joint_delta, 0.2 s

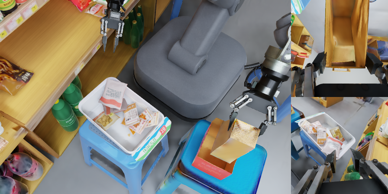R joints -94 71 27 122 -24 -23 -31, 359 -130 204, 66 38 -64, 69 -65 32, 36. L joints 150 -11 -82 -128 84 -6 37, 393 432 311, 69 15 -71, -25 97 -4, 71. Camera 762 372 960, -38 -30 -88, -64 77 2

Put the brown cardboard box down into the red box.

L508515508501523498510459
